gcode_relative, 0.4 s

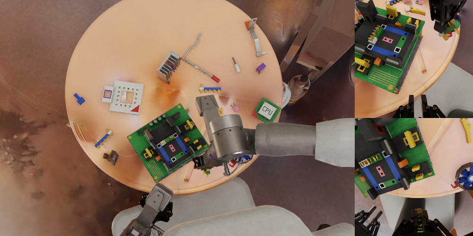R 235 -84 118, -6 17 -98, -14 -98 -16, 10. L 198 39 67, 44 -55 -71, -78 -62 0, 12. Camera 113 32 1304, 22 -7 -97, -30 -95 0

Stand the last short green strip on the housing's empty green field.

T1 G91 G1 X12.2 Y14.0 Z37.3 A8.8 B-14.8 C20.2 S0.0
T2 G91 G1 X0.0 Y0.0 Z0.0 A0.0 B0.0 C0.0 S11.8
